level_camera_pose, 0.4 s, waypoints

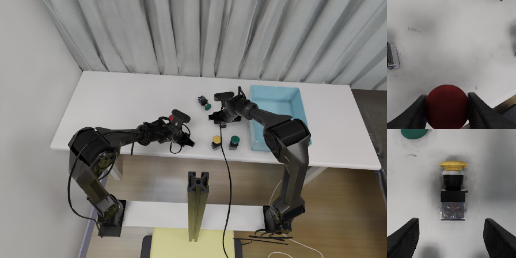R 150 847 580, -5 94 33, 99 0 14, 63. L -38 837 485, 26 87 41, 86 -1 -52, 36. Camera 922, 1 85 53, 100 -1 0
R537712395495594533599500514063 L490709371526587541586499448036

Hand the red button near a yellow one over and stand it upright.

R538712394495594533599500514064 L491710371526587542585500447012
